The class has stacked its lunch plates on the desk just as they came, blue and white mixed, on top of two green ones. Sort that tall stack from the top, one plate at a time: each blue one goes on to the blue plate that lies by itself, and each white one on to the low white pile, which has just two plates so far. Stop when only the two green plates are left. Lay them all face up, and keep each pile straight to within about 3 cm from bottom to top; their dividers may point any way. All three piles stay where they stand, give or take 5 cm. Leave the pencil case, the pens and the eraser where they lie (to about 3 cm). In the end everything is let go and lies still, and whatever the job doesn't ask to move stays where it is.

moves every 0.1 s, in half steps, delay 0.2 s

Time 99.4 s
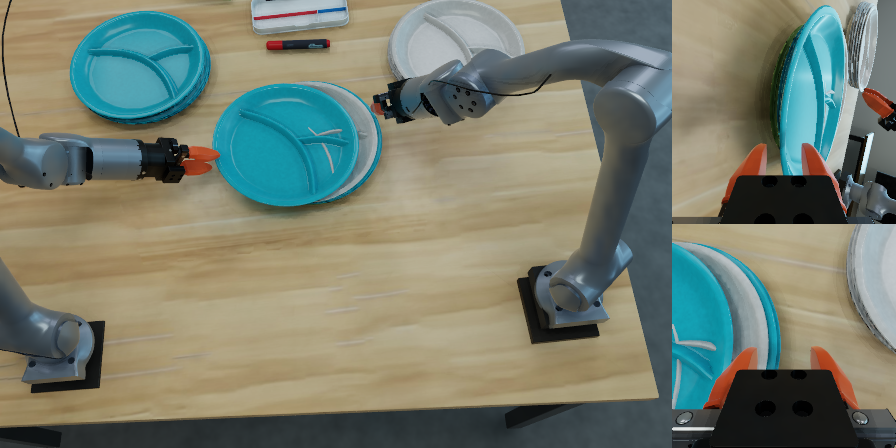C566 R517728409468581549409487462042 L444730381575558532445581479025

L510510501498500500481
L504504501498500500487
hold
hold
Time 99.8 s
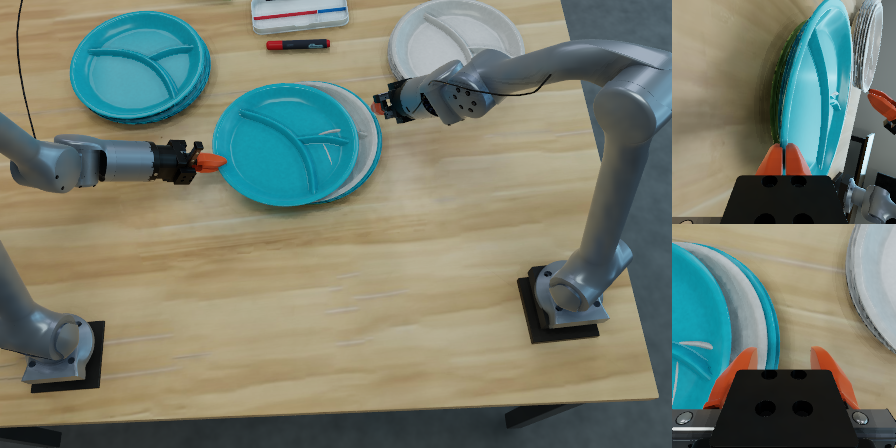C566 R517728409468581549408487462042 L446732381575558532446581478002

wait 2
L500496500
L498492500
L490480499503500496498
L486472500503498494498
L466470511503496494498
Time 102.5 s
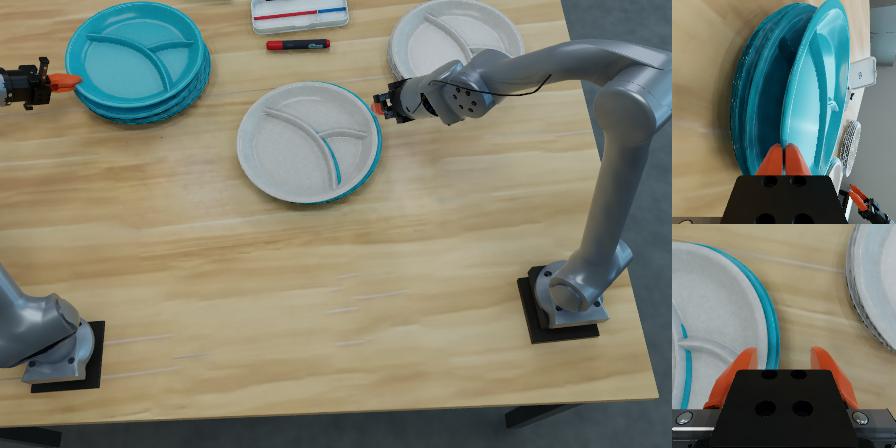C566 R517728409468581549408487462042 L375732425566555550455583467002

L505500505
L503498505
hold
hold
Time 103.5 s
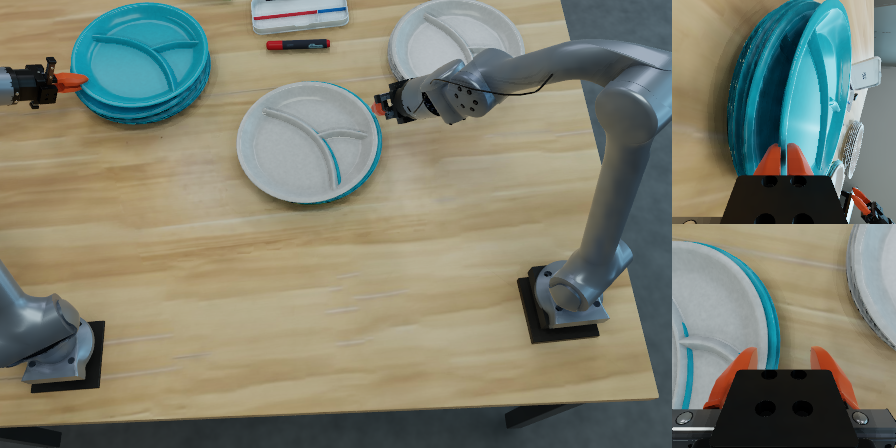C566 R518728408466581547408484463042 L376733426565558549453582466010

R529494468471512534495 L489484492485500522508
R535494465468514538495 L482482487485500522506
R538492463468514538495 L473472480490500517507
R538492463466514538500 L465468475494502513505
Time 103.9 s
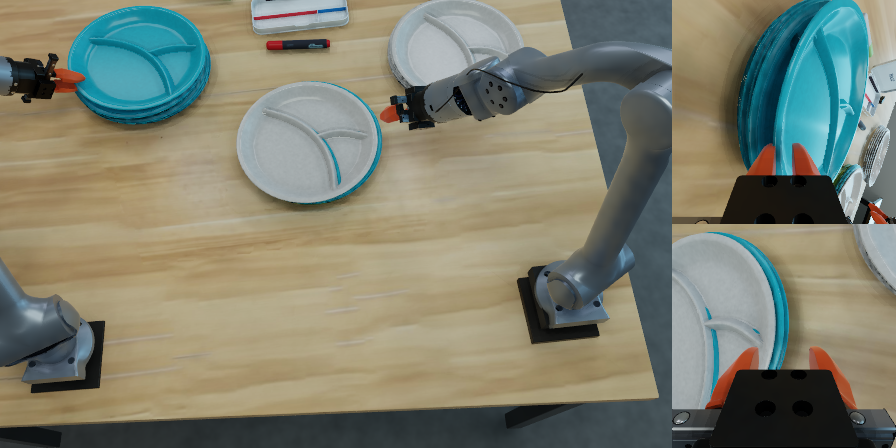C566 R522727400449580533414455475037 L374731424555573541442569456016

R538494463466514538500 L482470471500504512507
R537496465466514538500 L507474469504506513505
R531500470469514534500 L557484468509514520506
R526508475474512529500 L595492469517520525500
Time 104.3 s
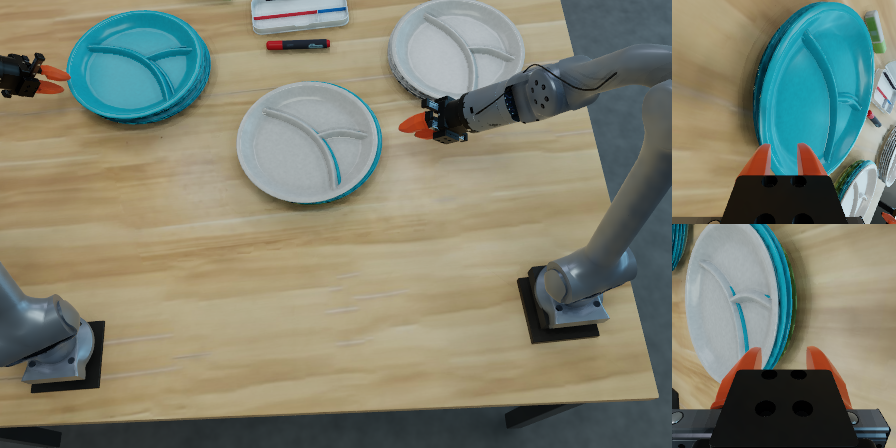C566 R528725391429568519430429496035 L371725418549578539435563457024

R512514484481508519495 L628498466518524527506
R503520490486506512495 L640502466518524531505
R495516495493502505500 L648504467518528531506
R494514497 L648504467520528531500
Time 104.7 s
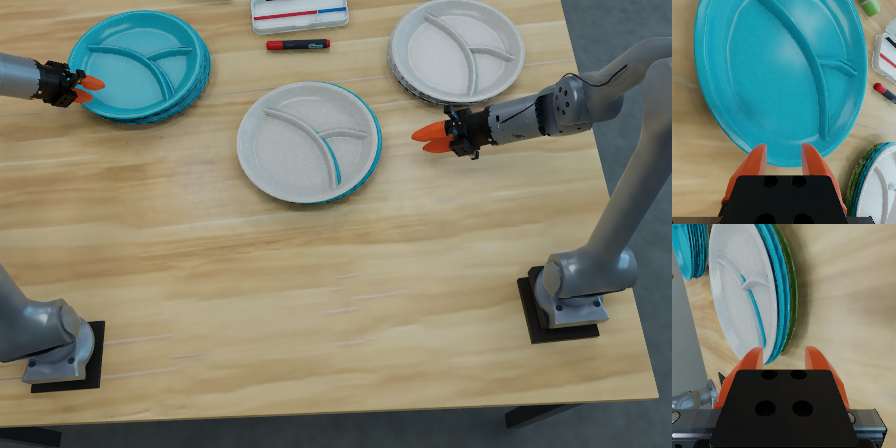C566 R530727387420558514442419511030 L394725413538582543418552476031

R494508497 L648504467520528531506
R498504498 L651504463518528531500
L646506467518528531506
L642508466518528529500
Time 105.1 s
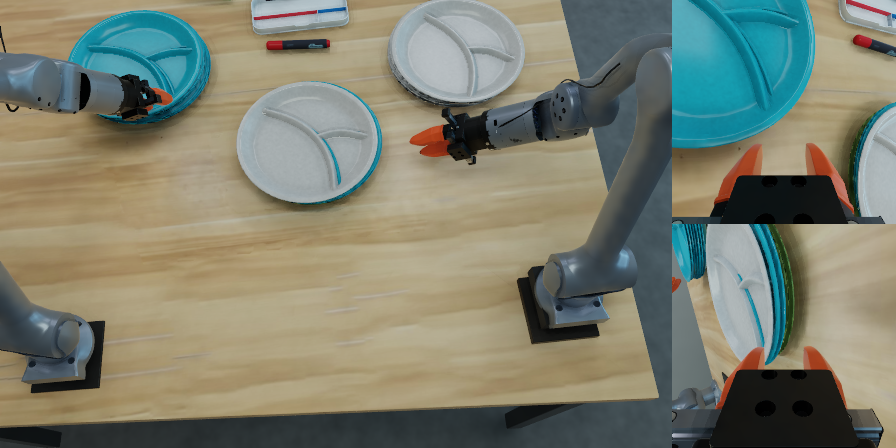C566 R530729387420558514443419511030 L423726407527583549405532498038

L617518473515522522500
L594524477512518518500
L555528486505510511500
L531530492501504506500
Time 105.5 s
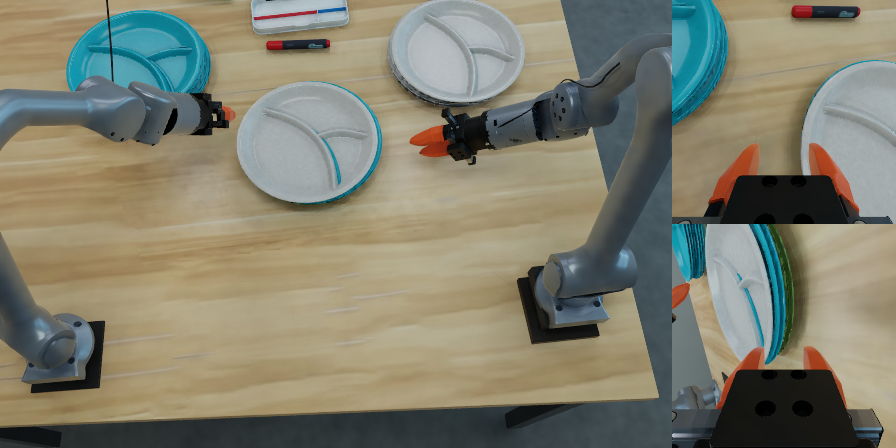C566 R530729387420559514443419512030 L447729402521581555402514516041

L508522499
L503518496
L502516498
L504518499
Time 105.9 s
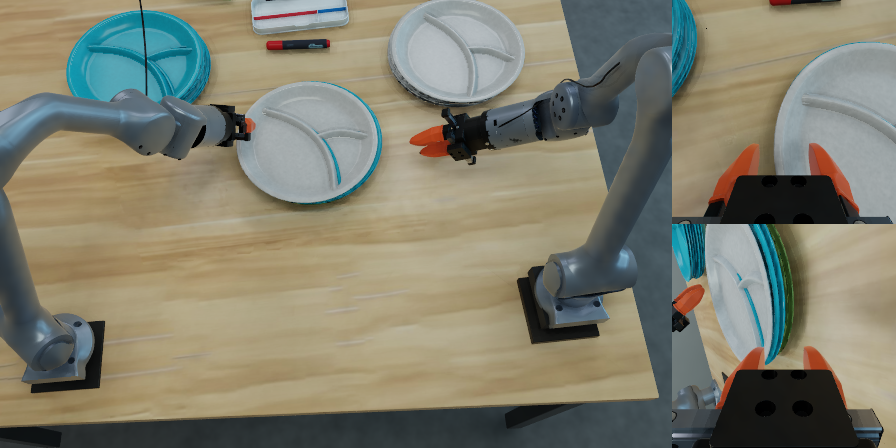C566 R530729387420559514443419512030 L452733402520581555402512518041

L507512497
L508508497
L517504496
L521500497
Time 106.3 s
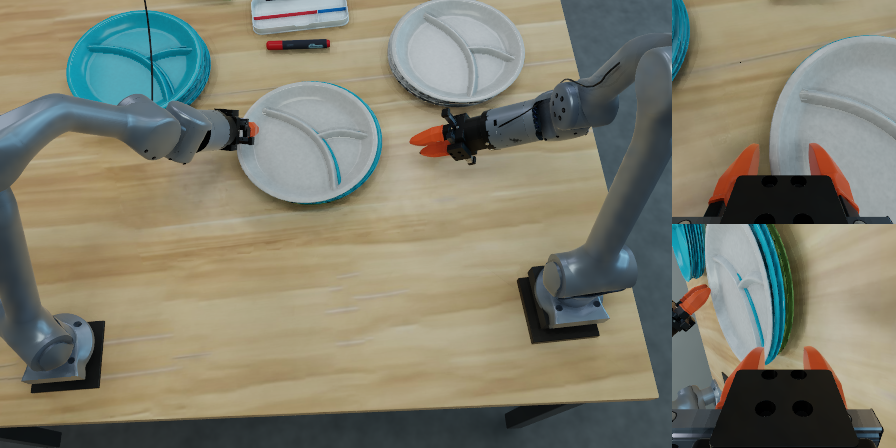C566 R530729387420559514443419512030 L453736401520581555402512518041

L525500494
L529502494
L529506494
L529510494
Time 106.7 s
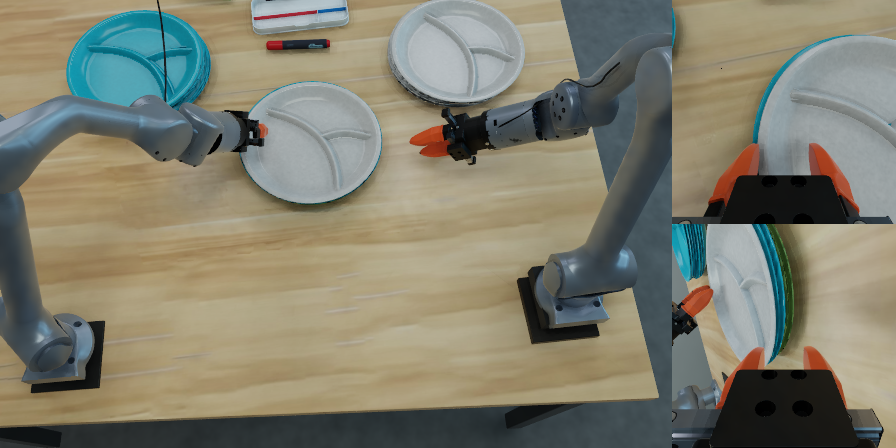C566 R530729387420559514443419512030 L459735400520581555402512518042

L527512492
L526514490
L522512491
L520510491
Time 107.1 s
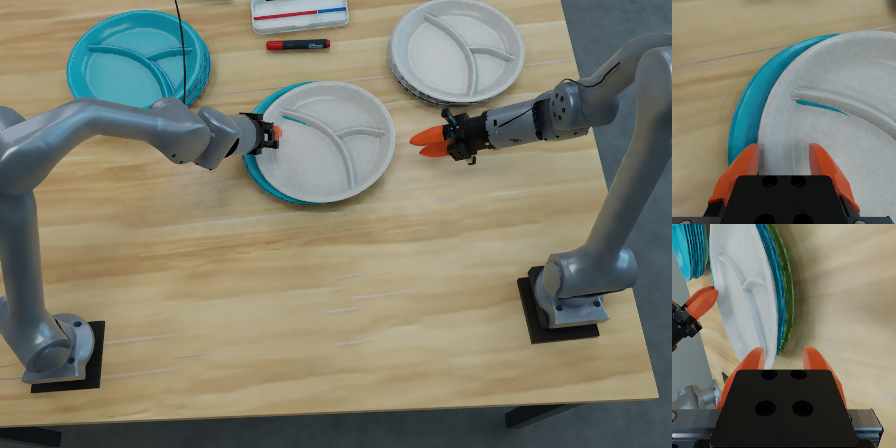C566 R530729387420559514443419512030 L465736400520580556402513518042

L517506492
L515506492
L503494496
L492482497
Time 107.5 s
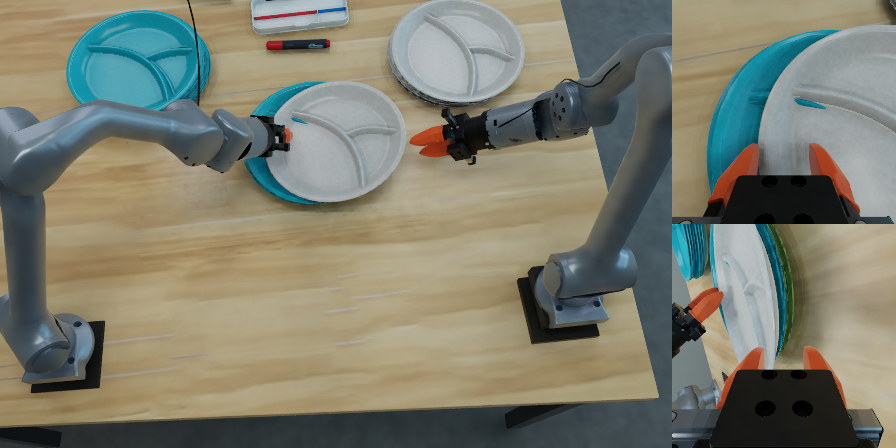C566 R530729387420559514443419512030 L469737399520581556402512518042

L475468504
L460464510
L431474516
L413482518
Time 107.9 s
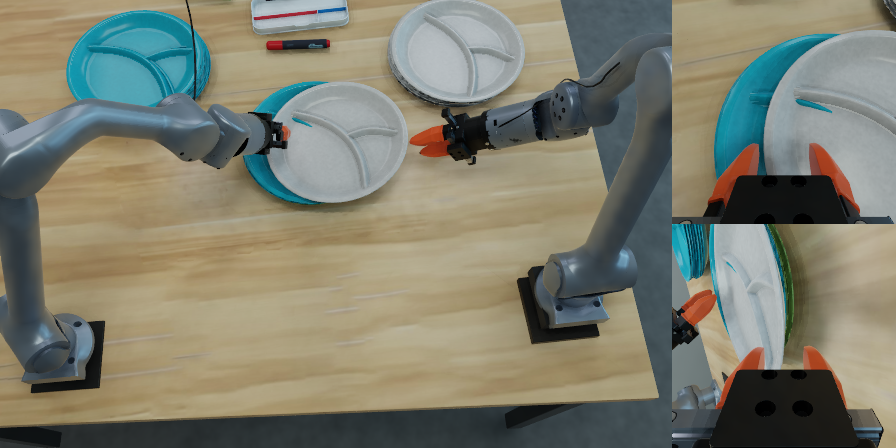C566 R530729387420559514443419512030 L465732399520581555402512519042

L415490518
L427494516
L456498510
L483498506
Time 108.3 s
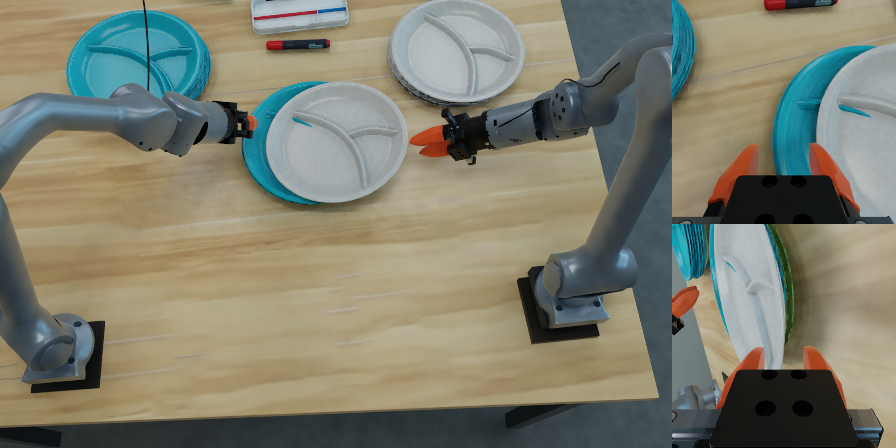C566 R530729387420559514443419512030 L450730401520581555403512519042

hold
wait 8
R491506505502502500500
R482512510504502499500
R475520504502500498494
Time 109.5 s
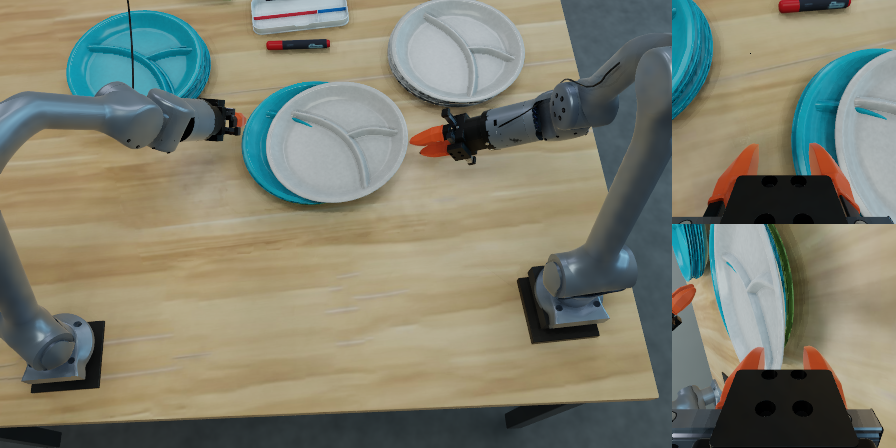C566 R529729388420558515443419511030 L448729402520581555402512518042

R471522502500500500494
R476522499498498500484
R480518497498498500487
R488510500500500500481
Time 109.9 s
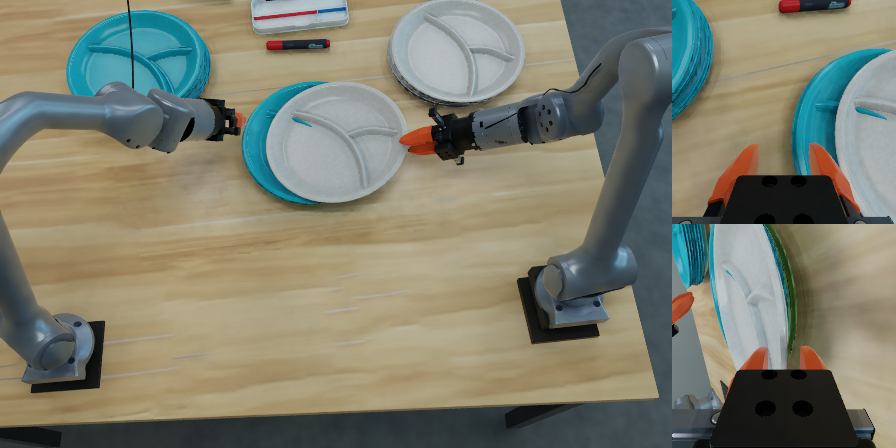C566 R524733389420558516443419511019 L448729402520581555402512518042

R494506497500500498487
hold
hold
hold
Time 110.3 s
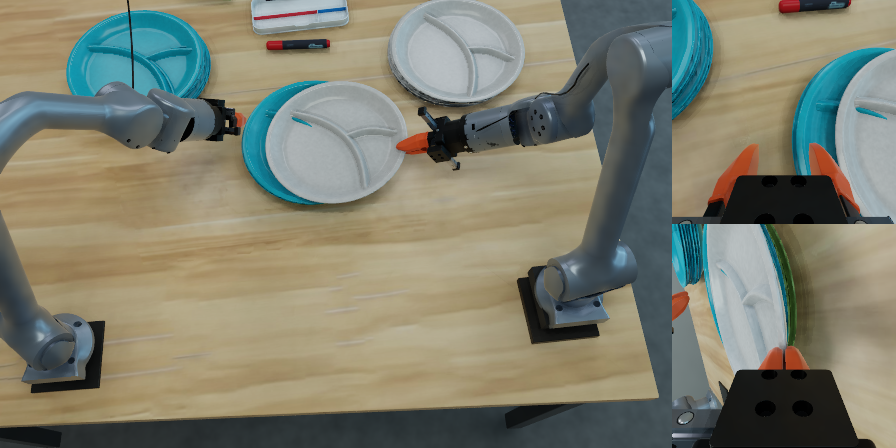C566 R522734390420558516443419511002 L448729402520581555402512518042

hold
R502496498
R504492499500500502498
R508480501
R514472502499502506498
R531466521503504508498
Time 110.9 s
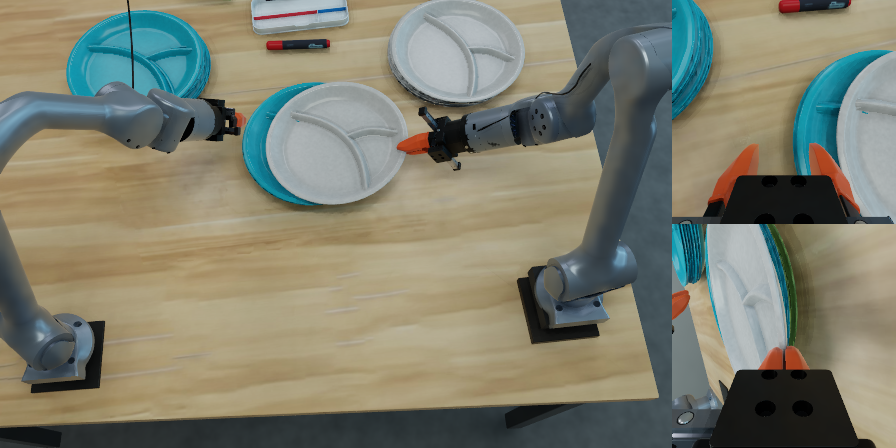C566 R523733388420559515443419511002 L448729402520581555402512518042

R548468531503506507498
R567472556502512502498
R580480572502514500498
R591486584502516500498
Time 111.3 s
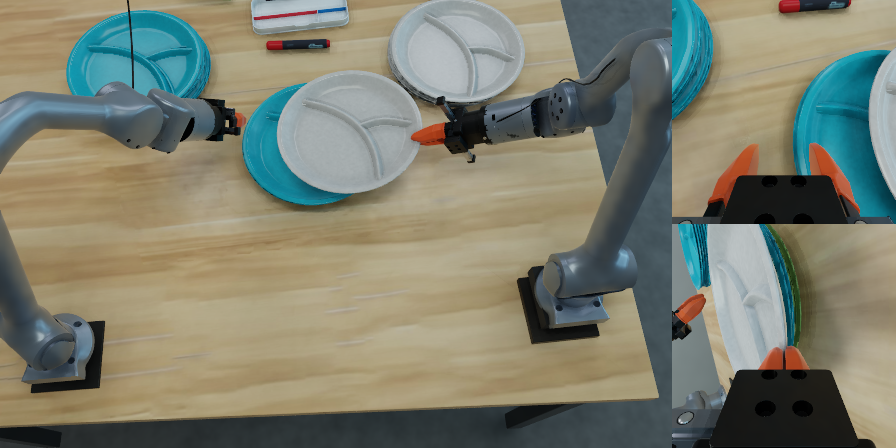C566 R532727393419556518446417513002 L448729402520581555402512518042

R595492586500518500498
R596494589502518500498
R597496587502516500498
R595498584500516500498
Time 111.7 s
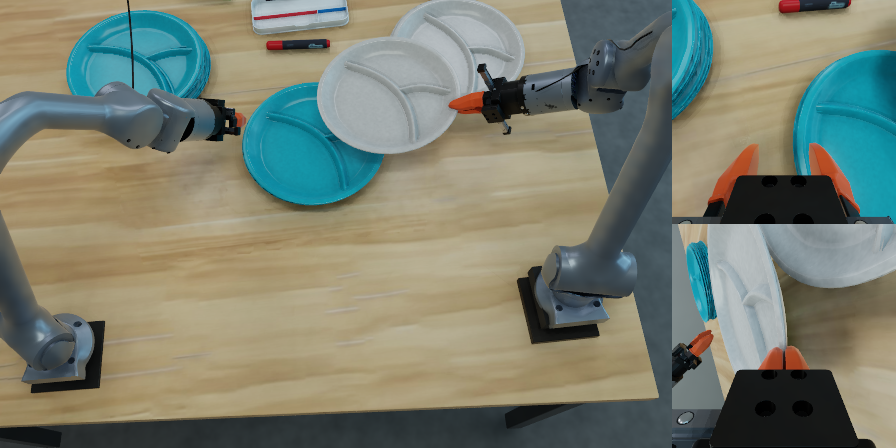C566 R550725410421556527447417518002 L448729402520581555402512518042

R595498584500516500498
R590502578500516500498
R584506573500514500498
R561516555500510500498
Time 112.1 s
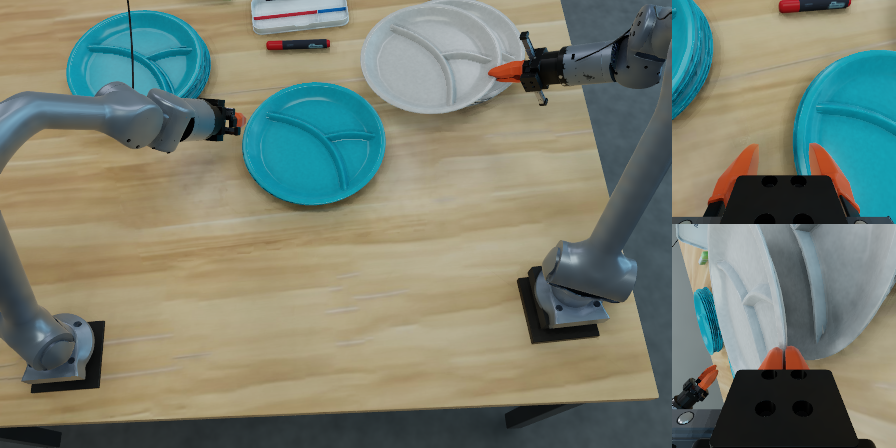C566 R569725427425556535449417524002 L448729402520581555402512518042

R540524542500508500498
R515528524
R500528514
R489520506
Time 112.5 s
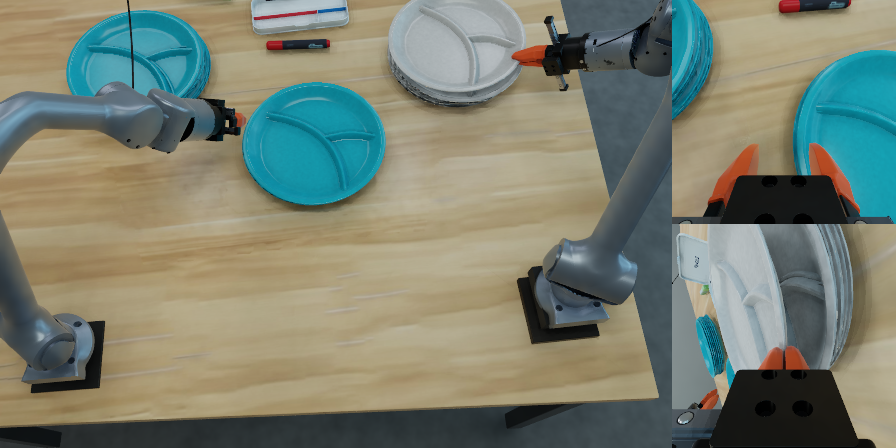C566 R578730436427556539450417527002 L448729402520581555402512518042

R487512504
R489504505
R493502503
R496500501
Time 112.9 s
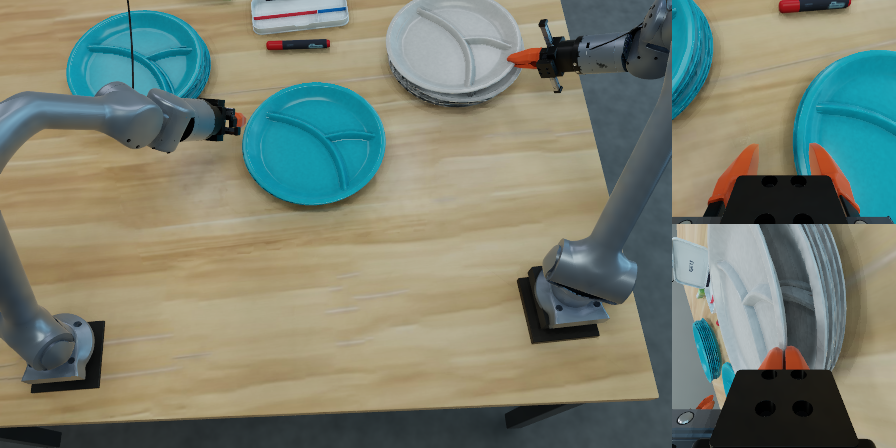C566 R576733437427556539451417527002 L448729402520581555402512518042

hold
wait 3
R500498500498500498514 L497498493497500493500
R500498500497500493506 L495498489494498489500
R504492501496500485505 L489498478489494478500
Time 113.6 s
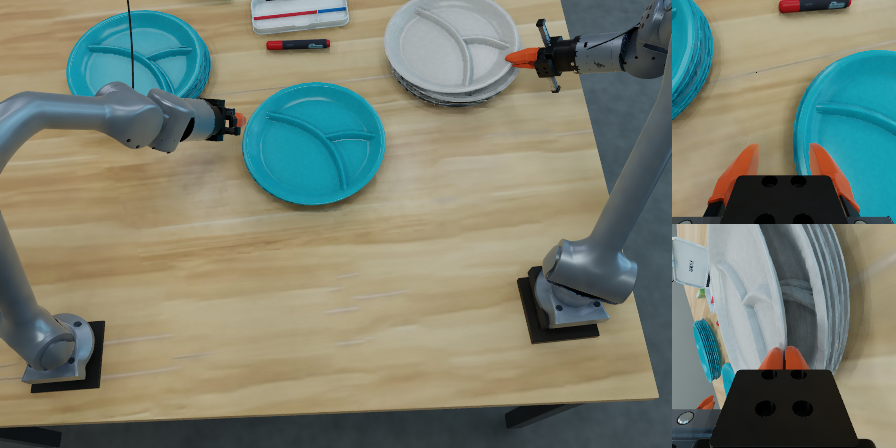C566 R575733437427557538450418527005 L448729401521581554403513518042

R504490499493498481500 L485498467484492469500
R511484495491498478508 L475494460479488463495
R519482493489500476506 L476494456476488456495
R530474488493500481506 L472494456476488454495
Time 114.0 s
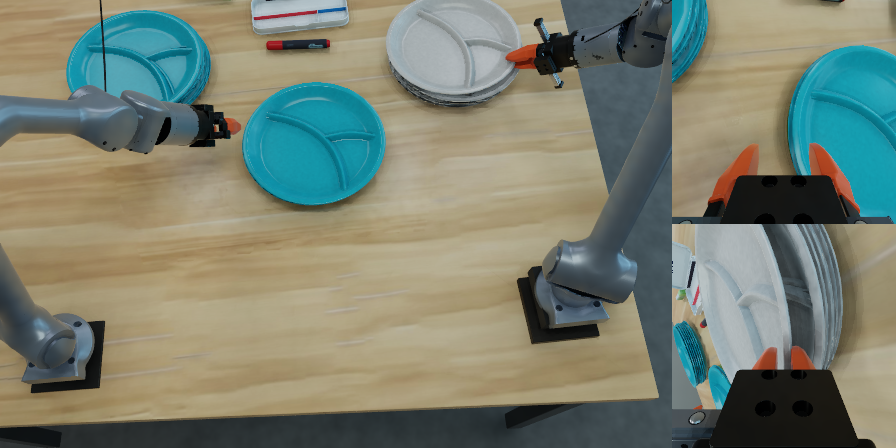C566 R577732436435568534440427532013 L446729395536581546407536510040

R535468483496500487500 L470496455476486456500
R527468478499498490506 L470496453476486456495
R512470475505494491505 L472496454474486456500
R468482469512486486507 L477502460477488460500
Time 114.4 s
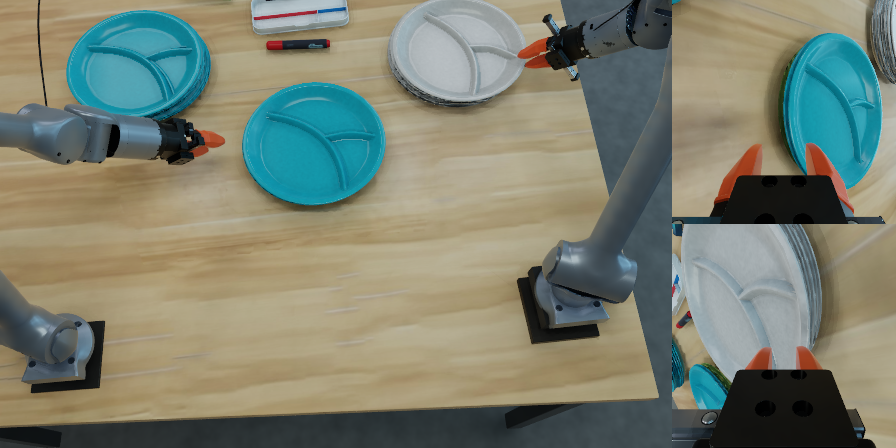C566 R582727432443576530432435534021 L441727385560572536425566494035

R432494464517482480505 L482508469481490467500
R393500458522474475506 L491516478485492478500
R375504456526470471500 L499520490490494486500
R363506452526468471506 L505518493495498493500
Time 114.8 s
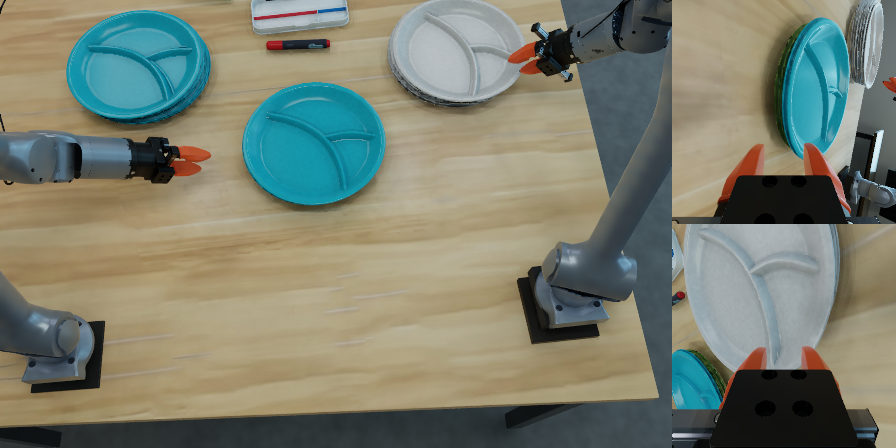C566 R571725426450580534420443517029 L438728378574559531444580480033

R362508452526468471500 L506516499
R360508451526468471506 L504508499
R360508451524468471500 L503504496
R363508452524468473505 L503502496
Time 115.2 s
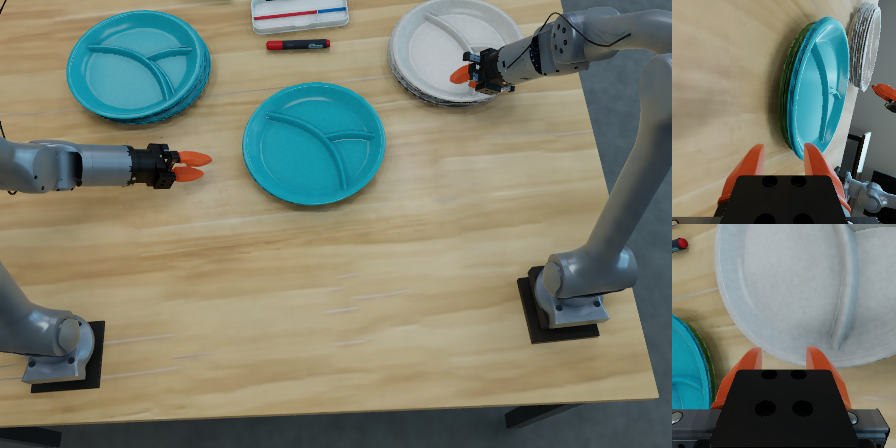C566 R545727418461582541408462490036 L439730378575558531447582478033

R369512453524468475500 L503502496
R395522458517474480500
R418526468512480484500
R452530481507490491500
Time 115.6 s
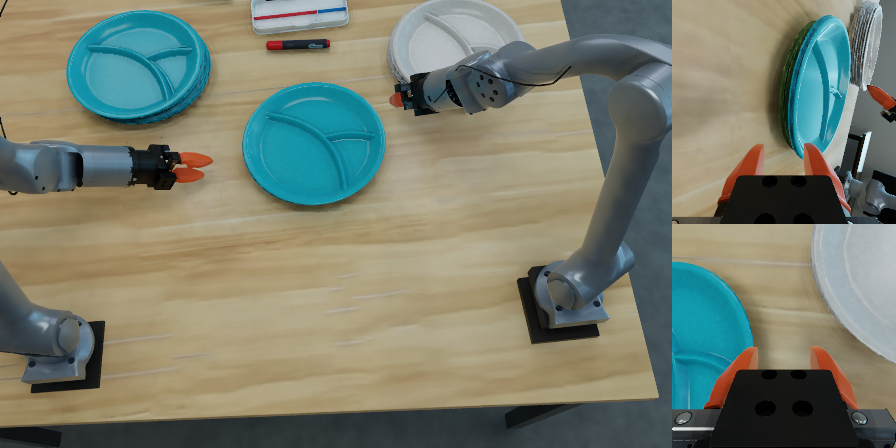C566 R520730410467581548407482467041 L439730378575558531447582477033

R473530488503494496500
R493526495
R498516498
R498516498
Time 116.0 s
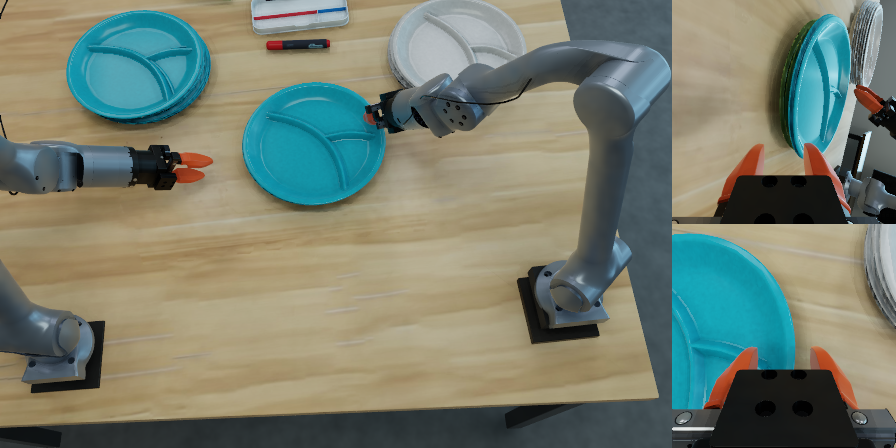C566 R513735408468581549409487461041 L439730377576558531447582477033

R496518497
R493514495
R491508495
R485502494
